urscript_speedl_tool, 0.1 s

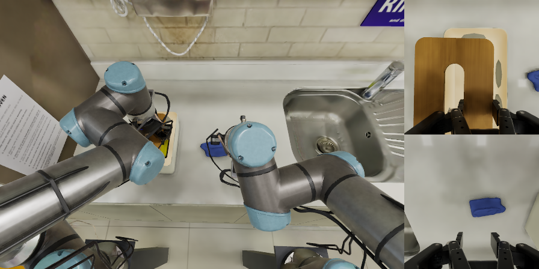R 85 582 290, 2 88 47, -100 0 4, 50. L -172 630 312, 0 100 0, 100 0 -4, 47. Camera 755, -2 88 47, 100 2 0

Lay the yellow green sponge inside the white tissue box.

speedl(in_tool([0.000, 0.000, 0.000, 0.00, 0.00, 0.00]), a=5) # right
rq_move(108) # right
speedl(in_tool([0.000, 0.000, 0.000, 0.00, 0.00, 0.00]), a=5) # left
rq_move(234) # left
